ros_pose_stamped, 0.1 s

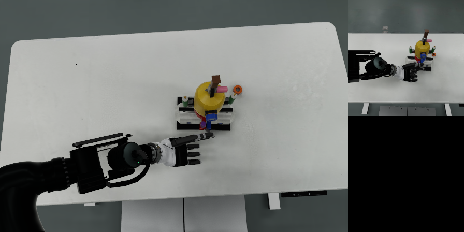R 352 -392 282, 12 80 -59, 98 -18 -5, 0, tips -41 136 183, -46 161 204, -49 122 152, -69 128 142, -89 134 133. L 361 -66 131, 46 -89 6, 13 0 -99, 57, tips 37 85 198, 40 173 210, 44 111 155, 66 115 148, 87 119 142. Camera 158 27 959, 30 0 -95, 0 -100 0
right_pose: {position: {x: 0.3523, y: -0.3922, z: 0.2821}, orientation: {x: -0.691, y: -0.564, z: -0.334, w: 0.306}}
right_gripper: {position: 0.0000}
right_thumb: {thumb_x: -0.0406, thumb_y: 0.1358, thumb_z: 0.1829}
right_index: {index_x: -0.0462, index_y: 0.1608, index_z: 0.2035}
right_middle: {middle_x: -0.0493, middle_y: 0.1218, middle_z: 0.1515}
right_ring: {ring_x: -0.0689, ring_y: 0.1280, ring_z: 0.1417}
right_little: {little_x: -0.0887, little_y: 0.1344, little_z: 0.1328}
left_pose: {position: {x: 0.3606, y: -0.0663, z: 0.1305}, orientation: {x: -0.122, y: 0.676, z: -0.695, w: 0.213}}
left_gripper: {position: 0.0571}
left_thumb: {thumb_x: 0.0371, thumb_y: 0.0848, thumb_z: 0.1982}
left_index: {index_x: 0.0400, index_y: 0.1733, index_z: 0.2102}
left_middle: {middle_x: 0.0438, middle_y: 0.1114, middle_z: 0.1549}
left_ring: {ring_x: 0.0655, ring_y: 0.1153, ring_z: 0.1484}
left_little: {little_x: 0.0870, little_y: 0.1186, little_z: 0.1422}

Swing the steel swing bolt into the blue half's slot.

right_pose: {position: {x: 0.3512, y: -0.3935, z: 0.2807}, orientation: {x: -0.692, y: -0.563, z: -0.333, w: 0.306}}
right_thumb: {thumb_x: -0.0406, thumb_y: 0.1355, thumb_z: 0.1831}
right_index: {index_x: -0.0462, index_y: 0.1604, index_z: 0.2034}
right_middle: {middle_x: -0.0492, middle_y: 0.1218, middle_z: 0.1514}
right_ring: {ring_x: -0.0689, ring_y: 0.1280, ring_z: 0.1416}
right_little: {little_x: -0.0887, little_y: 0.1344, little_z: 0.1327}
left_pose: {position: {x: 0.3619, y: -0.0742, z: 0.1313}, orientation: {x: -0.155, y: 0.668, z: -0.688, w: 0.239}}
left_gripper: {position: 0.0554}
left_thumb: {thumb_x: 0.0371, thumb_y: 0.0849, thumb_z: 0.1982}
left_index: {index_x: 0.0400, index_y: 0.1732, index_z: 0.2102}
